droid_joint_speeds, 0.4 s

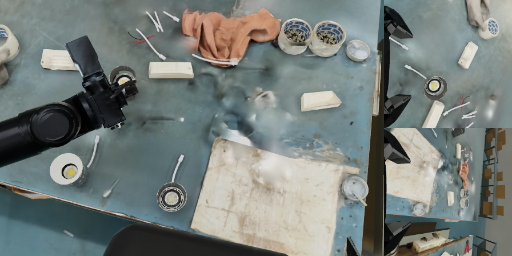R joints 53 -8 -42 -161 -21 52 34, 257 -328 189, 79 23 -57, 28 -96 0, 107. L joints -33 57 -53 -118 119 -2 90, 439 276 122, 37 30 -88, 64 -77 1, 107. Camera 129 14 847, 37 6 -93, 22 -98 2

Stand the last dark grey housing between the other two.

[0.00, 0.00, 0.00, 0.00, 0.00, 0.00, 0.00, 0.00, -0.80, -0.43, -0.72, 0.69, 0.30, -0.43, 0.00, 0.00]
